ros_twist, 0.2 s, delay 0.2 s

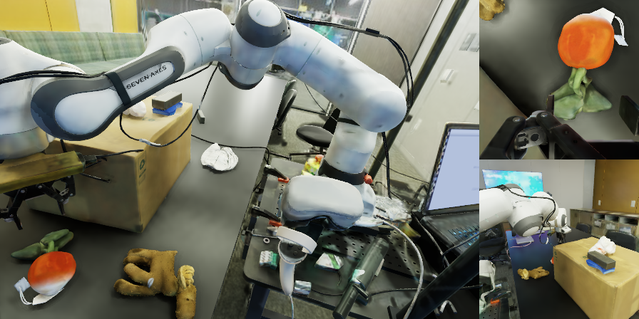R 633 409 148, 0 0 -100, 48 88 0, 68. Camera 179 664 566, 17 -86 -49, -95 -28 15

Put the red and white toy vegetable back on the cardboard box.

twist: {linear: {x: 0.000, y: 0.001, z: -0.006}, angular: {x: 0.00, y: 0.00, z: 0.01}}
gripper: {position: 0.068}
